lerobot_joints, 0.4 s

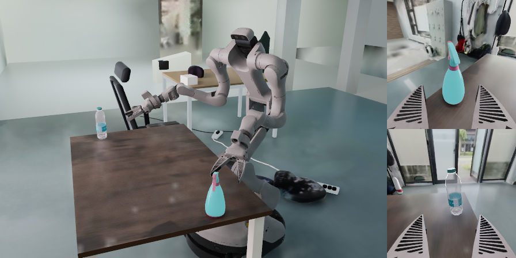R joints -77 0 44 -133 16 -47 10, 443 -592 141, 82 -39 -42, -43 -90 0, 119. L joints 72 -5 -12 -136 -6 49 13, 540 403 134, 84 34 -43, 38 -93 0, 119. Base. Camera 1505 1320 838, -61 -71 -34, -76 65 0
{"right_j1.pos": -76.6, "right_j2.pos": -0.5, "right_j3.pos": 43.8, "right_j4.pos": -132.8, "right_j5.pos": 15.6, "right_j6.pos": -46.8, "right_j7.pos": 9.9, "right_grip.pos": 99, "left_j1.pos": 71.8, "left_j2.pos": -4.8, "left_j3.pos": -12.4, "left_j4.pos": -136.5, "left_j5.pos": -5.9, "left_j6.pos": 49.1, "left_j7.pos": 12.5, "left_grip.pos": 99, "forward.pos": 0.0, "left.pos": 0.0, "turn_left.pos": 0.0}

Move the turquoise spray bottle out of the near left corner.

{"right_j1.pos": -69.2, "right_j2.pos": -4.1, "right_j3.pos": 41.7, "right_j4.pos": -123.3, "right_j5.pos": 13.4, "right_j6.pos": -45.5, "right_j7.pos": 7.6, "right_grip.pos": 99, "left_j1.pos": 60.8, "left_j2.pos": -1.9, "left_j3.pos": -13.9, "left_j4.pos": -119.7, "left_j5.pos": -5.9, "left_j6.pos": 43.7, "left_j7.pos": 11.1, "left_grip.pos": 99, "forward.pos": 0.0, "left.pos": 0.2, "turn_left.pos": 0.0}
